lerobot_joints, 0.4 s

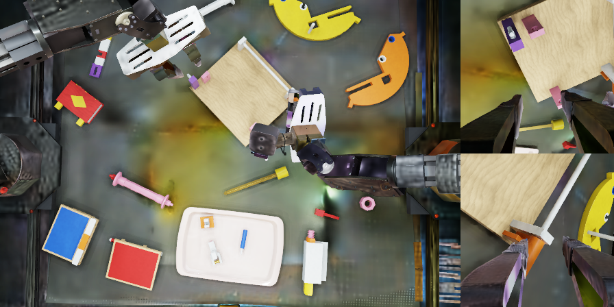R joints 1 6 39 -62 50 42, 139 -122 72, 66 21 -72, 73 0 68, 26. L joints 32 6 9 -13 62 -81, 178 81 160, -6 -29 -96, 45 -86 23, 29. Camera -6 -4 846, 4 1 -100, 1 -100 -1
{"right_j1.pos": 0.8, "right_j2.pos": 5.6, "right_j3.pos": 39.1, "right_j4.pos": -62.5, "right_j5.pos": 50.0, "right_j6.pos": 42.3, "right_grip.pos": 41, "left_j1.pos": 31.9, "left_j2.pos": 6.2, "left_j3.pos": 8.7, "left_j4.pos": -12.6, "left_j5.pos": 61.9, "left_j6.pos": -80.9, "left_grip.pos": 45}

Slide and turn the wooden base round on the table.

{"right_j1.pos": 1.3, "right_j2.pos": 5.2, "right_j3.pos": 38.1, "right_j4.pos": -62.9, "right_j5.pos": 50.8, "right_j6.pos": 43.1, "right_grip.pos": 42, "left_j1.pos": 35.4, "left_j2.pos": 13.9, "left_j3.pos": 5.6, "left_j4.pos": -15.7, "left_j5.pos": 68.0, "left_j6.pos": -94.3, "left_grip.pos": 45}
